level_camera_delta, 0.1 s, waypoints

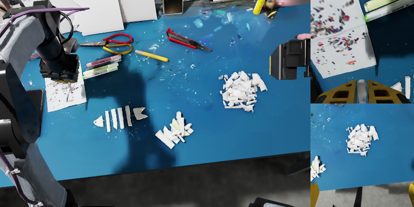R 273 403 272, -1 89 47, 100 2 -1, 93. L -277 623 389, -1 100 2, 100 1 -2, 7. Camera 719, -3 90 44, 100 3 0

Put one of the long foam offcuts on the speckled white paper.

R500500500 L429523513495480499495
